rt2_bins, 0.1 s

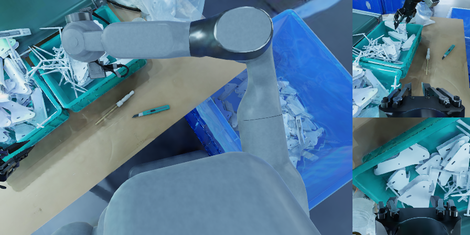R 598 112 111, 51 1 -86, 6 100 4, 66. L 290 361 181, 51 -57 -64, -75 -67 0, 21. Camera 109 -25 857, 23 -6 -97, -23 -97 0

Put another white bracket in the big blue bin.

0 128 128 128 128 128 128 127 128 128 128 128 128 128 191
